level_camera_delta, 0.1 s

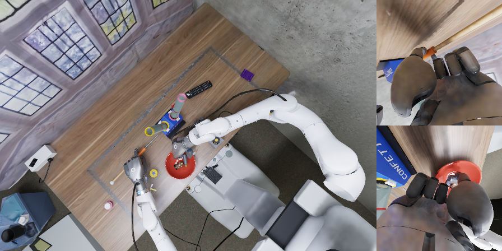R -12 1050 17, 29 94 -18, 95 -31 -10, 18, tips -44 -147 234, -43 -175 234, -17 -140 135, 2 -140 134, 18 -144 125. L -260 1071 32, -18 85 49, -65 -48 59, 15, tips -56 152 225, -56 177 225, -28 144 137, -6 147 132, 11 152 128. Camera 1123, 0 98 17, 100 0 0

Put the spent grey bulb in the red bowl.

R500509498500500500482t500500500i500499500r500500500 L500500500500500500485t500500500i500499500l500500500
